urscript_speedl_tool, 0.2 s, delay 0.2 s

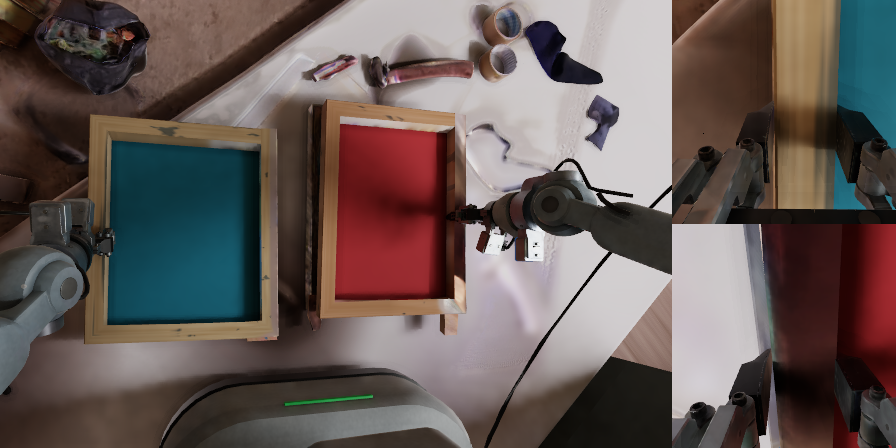R 532 854 81, -7 100 3, -100 -7 4, 35. L -205 877 41, 1 96 27, 100 -1 2, 32. Camera 940, 28 96 7, 96 -28 0

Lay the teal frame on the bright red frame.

speedl(in_tool([0.001, -0.001, 0.014, 0.00, 0.00, 0.00]), a=5) # right
rq_move(255) # right
speedl(in_tool([0.000, 0.000, 0.000, 0.00, 0.00, 0.00]), a=5) # left
rq_move(255) # left
